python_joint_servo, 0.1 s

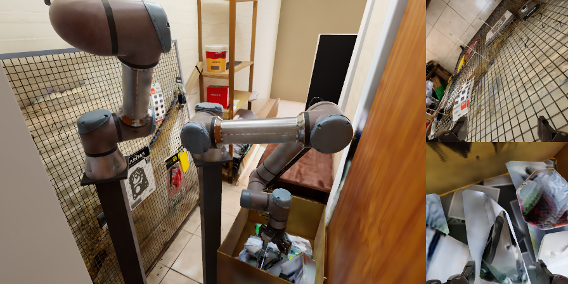R joints -210 -171 -129 30 90 -59, -278 -425 -170, 0 -1 -100, 87 49 0, 78. L joints -75 -53 -112 -76 83 14, 372 140 625, 50 0 -87, 0 100 0, 87. Camera -841 14 720, 85 -25 -46, -28 -96 0
right.servo_j([-3.673, -2.993, -2.252, 0.526, 1.567, -1.037])
right.gripper.move(0.078)
left.servo_j([-1.307, -0.929, -1.958, -1.323, 1.446, 0.240])
left.gripper.move(0.087)

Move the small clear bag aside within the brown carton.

right.servo_j([-3.699, -3.031, -2.223, 0.535, 1.567, -1.049])
right.gripper.move(0.077)
left.gripper.move(0.088)
